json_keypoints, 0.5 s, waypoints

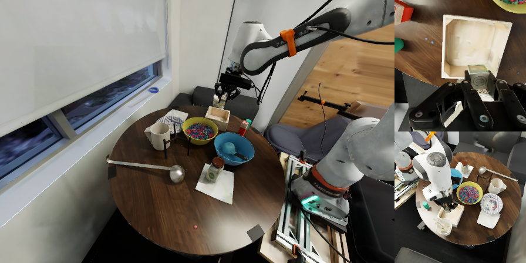R 546 -68 137, 12 -7 -99, 90 42 8, 30. Camera 312 572 468, 38 -66 -65, -81 -57 12
{"arm": {"points": [531.7, -59.7, 255.7, 523.3, -79.0, 134.9, 568.7, -57.6, 138.8]}}

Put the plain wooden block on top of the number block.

{"arm": {"points": [408.4, -34.0, 275.5, 407.6, -47.5, 155.8, 427.5, -46.1, 157.2]}}
